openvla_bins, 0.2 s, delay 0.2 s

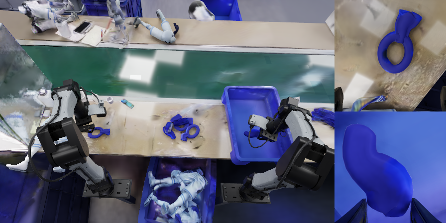R 452 109 897, -9 40 91, 43 -81 40, 44. L -378 51 896, -2 49 87, 37 81 -45, 97. Camera 922, 1 -50 -87

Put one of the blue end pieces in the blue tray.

127 136 138 127 126 129 0 128 128 128 128 128 128 253
